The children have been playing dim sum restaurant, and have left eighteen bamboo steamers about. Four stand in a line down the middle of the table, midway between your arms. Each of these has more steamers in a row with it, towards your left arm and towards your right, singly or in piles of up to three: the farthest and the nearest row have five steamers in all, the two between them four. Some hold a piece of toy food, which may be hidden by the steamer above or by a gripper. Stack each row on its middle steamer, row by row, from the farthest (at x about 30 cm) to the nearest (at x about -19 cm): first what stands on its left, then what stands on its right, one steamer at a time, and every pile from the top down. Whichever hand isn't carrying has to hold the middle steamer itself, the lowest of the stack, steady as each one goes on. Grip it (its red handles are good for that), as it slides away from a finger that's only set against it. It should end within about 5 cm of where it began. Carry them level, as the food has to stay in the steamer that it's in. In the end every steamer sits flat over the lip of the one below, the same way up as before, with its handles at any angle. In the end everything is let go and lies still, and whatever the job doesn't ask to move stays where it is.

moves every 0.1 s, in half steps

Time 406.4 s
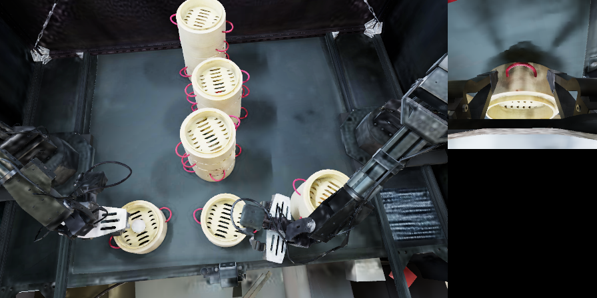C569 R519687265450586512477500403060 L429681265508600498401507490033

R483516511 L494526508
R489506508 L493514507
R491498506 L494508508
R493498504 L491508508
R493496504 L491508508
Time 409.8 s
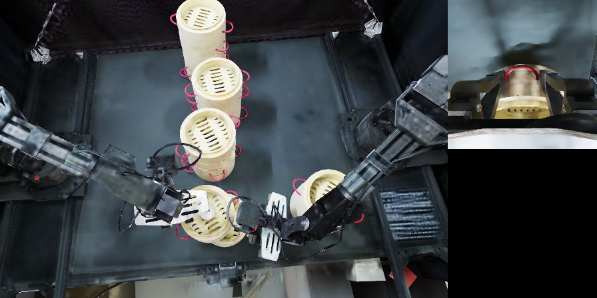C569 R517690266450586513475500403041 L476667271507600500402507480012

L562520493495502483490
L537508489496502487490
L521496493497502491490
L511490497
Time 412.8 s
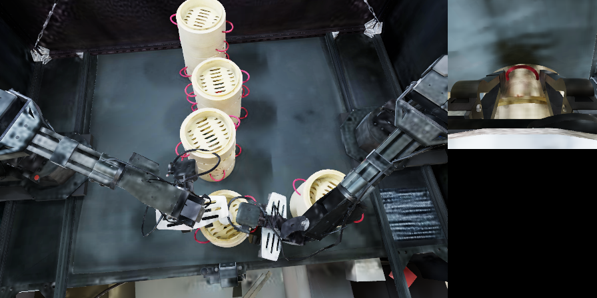C569 R517690266450586513475500403041 L486671268509600499402509482012

L497520503501498510490
L497518503501498507490
L497516503
L497518503
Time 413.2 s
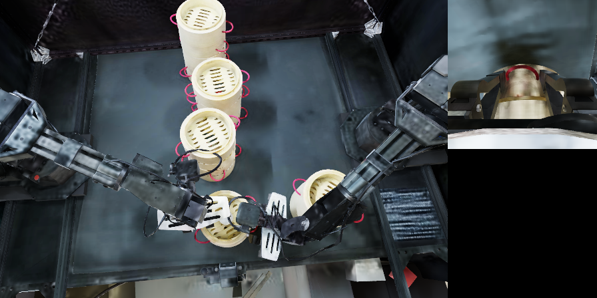C569 R517690266450586513475500403041 L486671268508600500402508482012

L497516503
L496516501
L496514504
L496516504
L496514504
L496514504
L496500504
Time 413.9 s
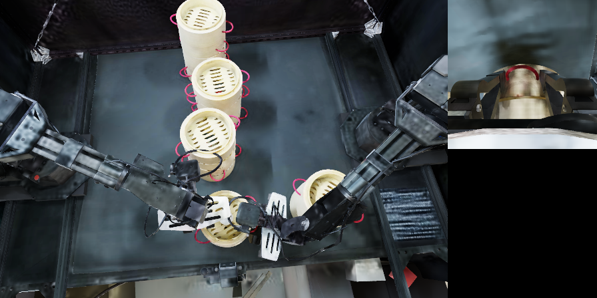C569 R517690266450586513475500403041 L486671268507600500402507481012

L497488503
L496480504500500500490
L496474501
L490482504496500487490
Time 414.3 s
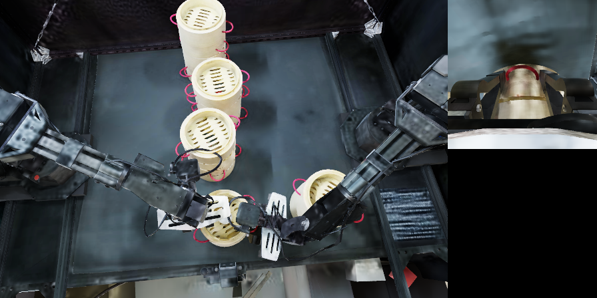C569 R517690266450586513475500403041 L485670269506600500402506481012

L481490507493500481490
L484494504496500484490
L489494503499500493490
L493492501
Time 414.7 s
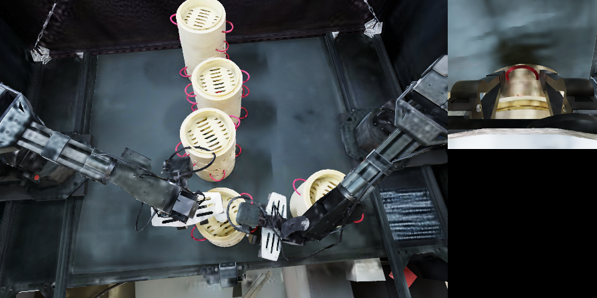C569 R517690266450586513475500403041 L483670270512599498402512481012

L494490497
L494490497
L496488499
L497492497
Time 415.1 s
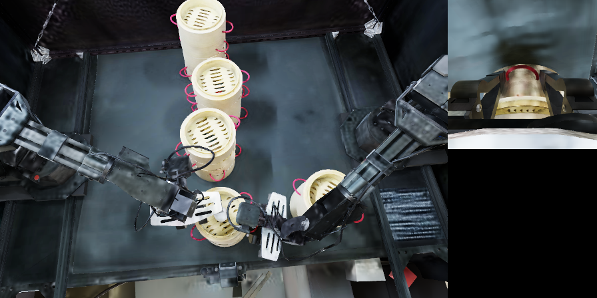C569 R517690266450586513475500403041 L483669270513599498403513481012

L497496497
hold
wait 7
L500504497
L500508497
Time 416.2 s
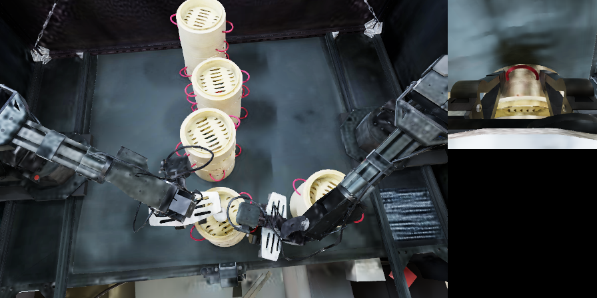C569 R517690266450586513475500403041 L483669270514599498403513481012

L504508499
L506512500500498503490
L507518499501498507490
L510522499503500509490
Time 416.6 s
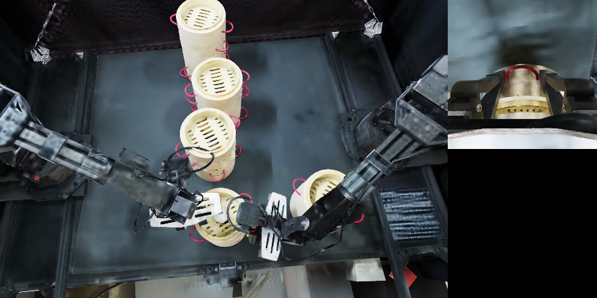C569 R517690266450586513475500403041 L483670269513599498403512481012

L511522497503500509490
L513518499503500509490
L510516499503500509490
L508512500501500510490
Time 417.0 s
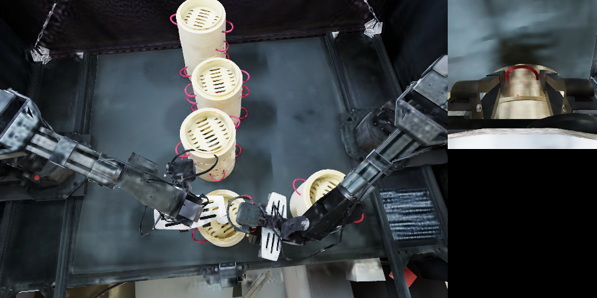C569 R517690266450586513475500403041 L484672269509600500402508481012

L507510502501500507490
L507510502
L504510501
L504510501
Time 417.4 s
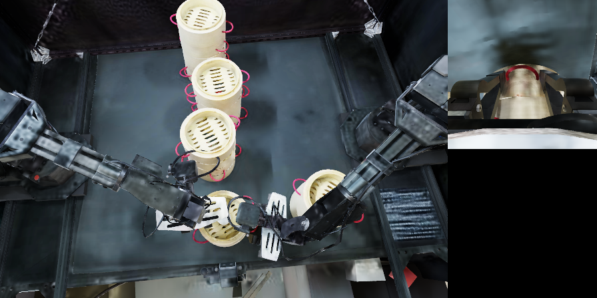C569 R517690266450586513475500403041 L484672268507600500402507481012

L504506501
L503504503
L501504504
L500504503
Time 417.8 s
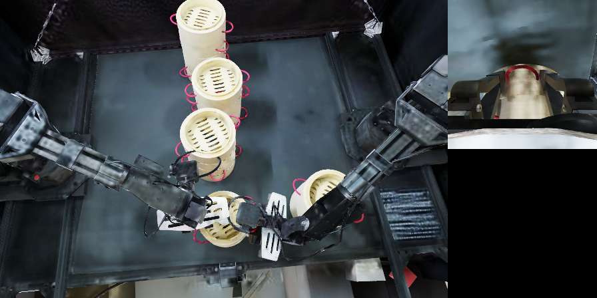C569 R517690266450586513475500403041 L485673268506600500402506482012

L500504503
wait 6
L500502503501498501521
L500500503501498501521
L501498501500500500516
L501494499
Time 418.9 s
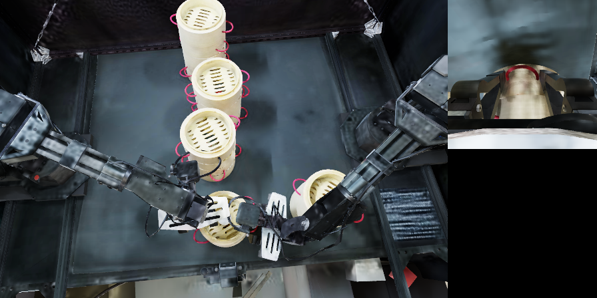C569 R517690266450586513475500403041 L485674269505600500402505481031

L501494499
L501492499
L501492499
L501494499
L501494499
L500494497
L501496499
L499496499
L499496499
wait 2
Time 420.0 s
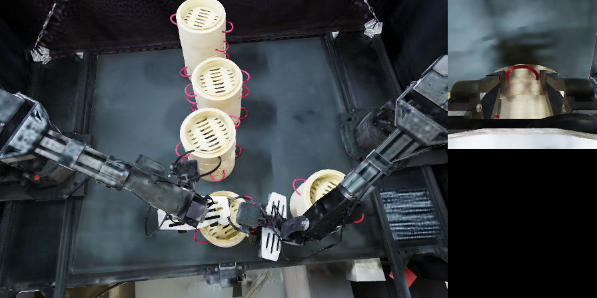C569 R517690266450586513475500403041 L485673269506600500402506481031

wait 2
R501502501500500500514 L499488499500500500507
R500498500499500501510 L499474499500500500507
R506488500500500500507 L499456499
R513482499 L501442499
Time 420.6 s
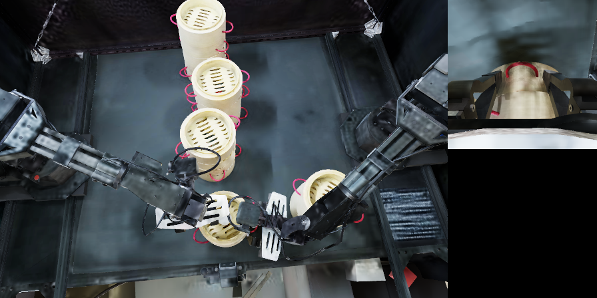C569 R517688266450585512475499403050 L485668269506600500402506481038

R523458481503480494500 L497446497496512496500
R530440460504460490500 L492456497493526493500
R539414454499466493500 L486474500489540486500
R540394455492480497500 L480492505488548481500
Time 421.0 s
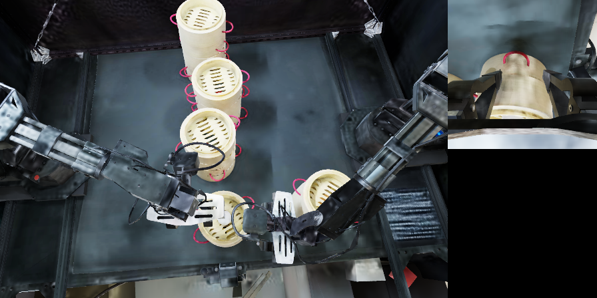C569 R521679263452587507491503400050 L484661268510599495401510497038

R552382467475510497500 L479506510489554472500
R563380478461534494500 L477516508489558466500
R578388494451560486500 L479526510494556459500
R592400503447574479500 L480534511498554455500
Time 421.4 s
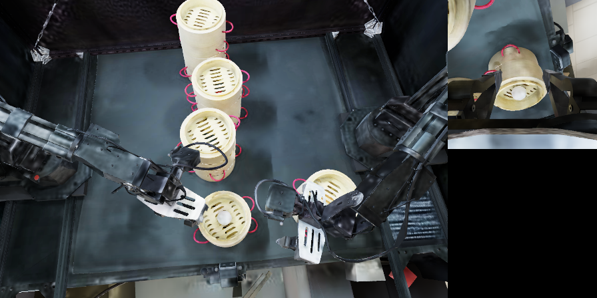C569 R533655261456590496466479408050 L479662269529593480414535537038

R607424516450580474500 L481540512507552449500
R620446529454580467500 L483546514511550445500
R628482543467580460500 L488550517521548444500
R629506550477580456500 L491552520529546444500
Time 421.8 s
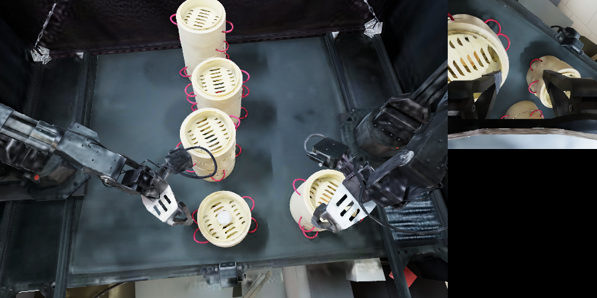C569 R552643267470595489420469448050 L477668271552581473448555565038

R624530553492572455500 L493554518541548444500
R618542553502566456500 L495554515549548444500
R600548548511554462500 L496554510555548447500
R586550543515542466500 L497558511557544450500
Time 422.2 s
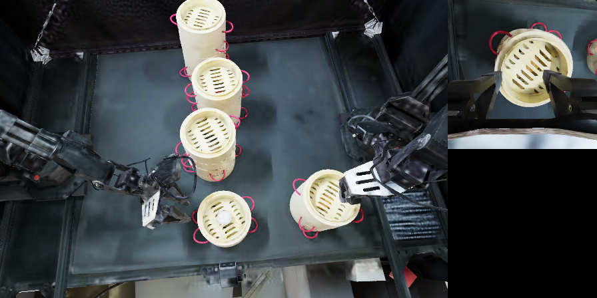C569 R568647275488599495402487484050 L477673274570567475487546588038

R552538525515522478500 L498556510557536456500
R525524509510508487500 L498554510557530461500
R511516500506500492500 L497548506549524470500
R509516497506500494500 L497542503540518478500
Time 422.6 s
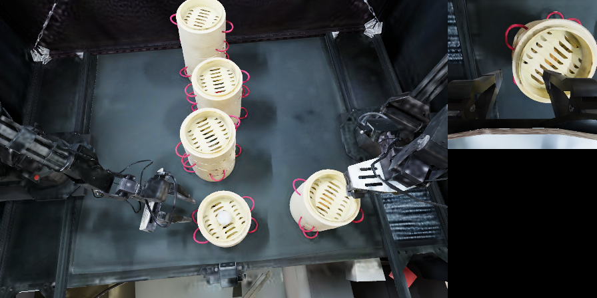C569 R573650279495600499400495494050 L478679275583552480518509598038

R507516499506498494500 L494536503524510491500
R506516497504498496500 L491528503510502499500
R504514499 L489526503
R503510500 L489524503
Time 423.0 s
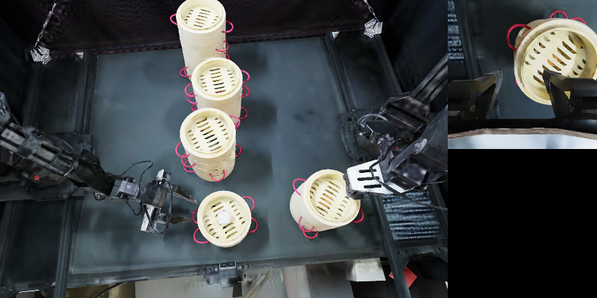C569 R574651279497600501400497494050 L478680275585550481520502598038

R501504499 L487524501
L489524503
L493516501
L496510501
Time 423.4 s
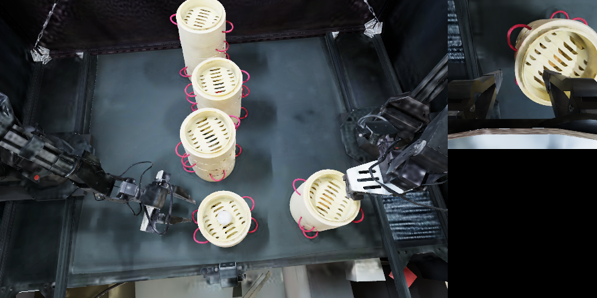C569 R574652279497600501400497493050 L477682275584551482521501598038

L496506499
L497504500
hold
hold
hold
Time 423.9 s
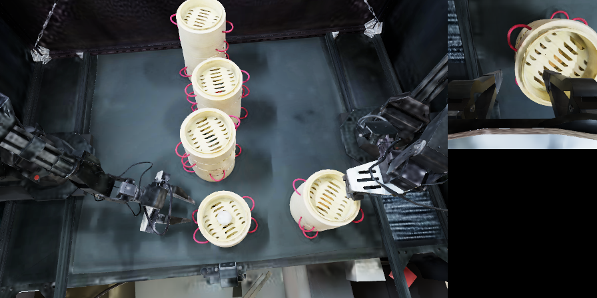C569 R574652279497600501400497493050 L477683275584552482521501598038

R499506499500500500482 L503504500500500500524
R501514499500500500482 L507506499500500500524
R500528500500500500490 L518512499500500500513
R500538500 L528514495
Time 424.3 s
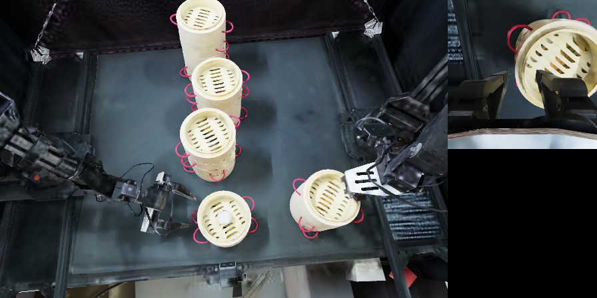C569 R574655279497600501400497493032 L477686275583553482522500598060

R500538500 L537512495
R500536500 L541512496
R499522501 L532504502
R500510500 L521498502
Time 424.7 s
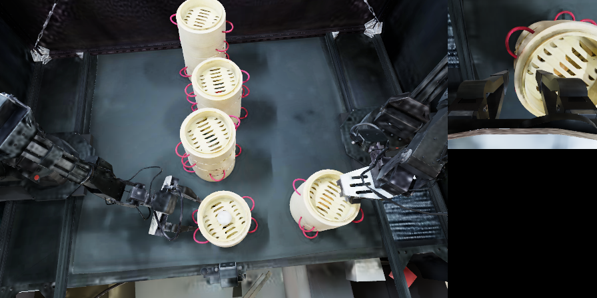C569 R574660278497600501400497493032 L481689274583553481522500598060

L515490505496496496500
L511492503
L511492503
L510492504
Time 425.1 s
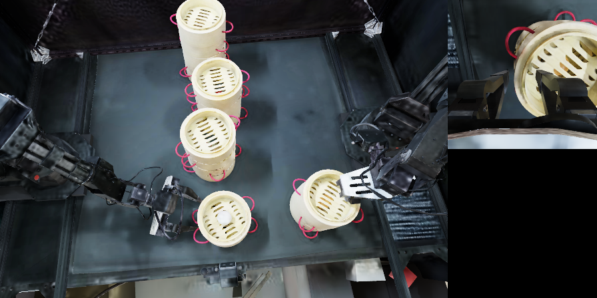C569 R574660278497600501400497493032 L482688274583552481522501598060

L510494504
L507494502
hold
hold
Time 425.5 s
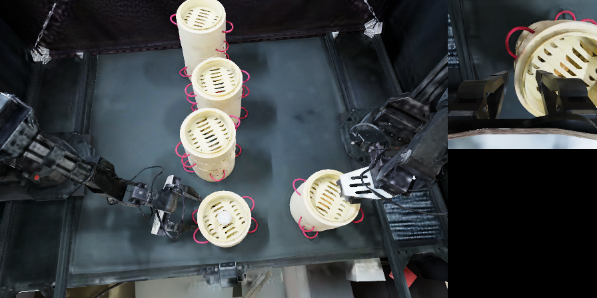C569 R574660278497600501400497493032 L483688274584551482521501598060

hold
R499500501500500500468 L500500500500500500460
R500500503501500499468 L500498500500500500460
R500500503501500499482 L500498500500500500460
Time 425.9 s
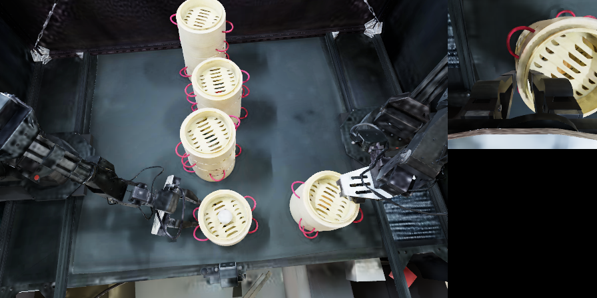C569 R574660278497600501400497493013 L483688274584551482521501598042

R500498500500500500488 L501500501500500500460
R500498500500500500488 L500500500500500500460
R500496500500500500488 L501498501500500500460
R499490499
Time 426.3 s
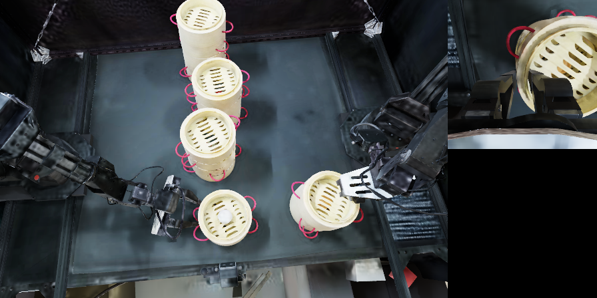C569 R574660279498600501400498493013 L483688274584551482521501598042

R497482500
R497466497
R496450496
R472446491497502503490
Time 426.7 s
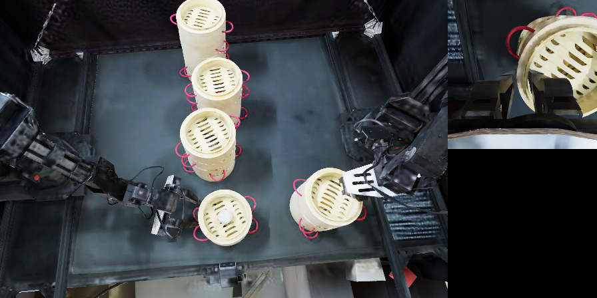C569 R574656279499600503400499493013 L483688274584551482521501598042

R446448488496504504490
R415458487497506503490
R396464487497506503490
R377470488499504501490
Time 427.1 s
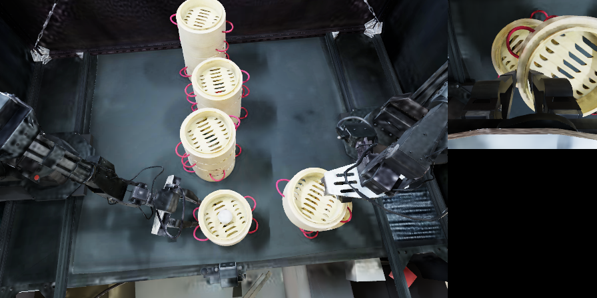C569 R560650277498600503400498494013 L483688274584552481521501598042

R367476486497500503490
R362486486496496501490
R359492486497494503490
R364500489497492503490
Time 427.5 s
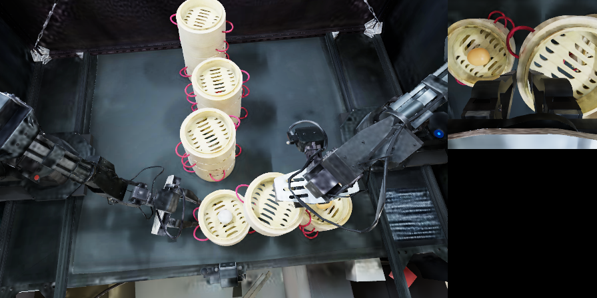C569 R537650275499600503400499490013 L483688274584552481521501598042

R373504489497490503490
R388512491496492507490
R401516490493494510490
R427518487491496514490
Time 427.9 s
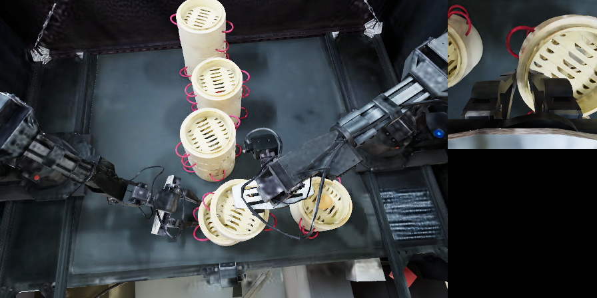C569 R520655273498600502401499485013 L483688274584552481521501598042

R448520486491500517490
R469504488491500514490
R485496495494500508490
R493490501
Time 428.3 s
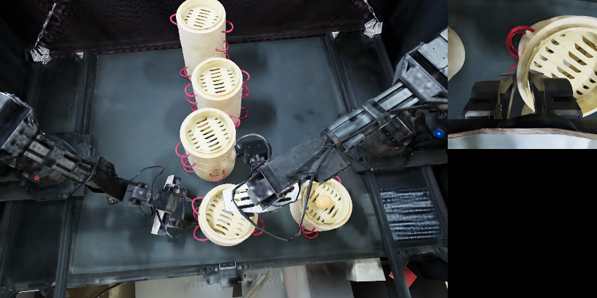C569 R515658271493600499401493485013 L483688274584552481521501598042

R494488503
R494488503
R497488503
R497488503
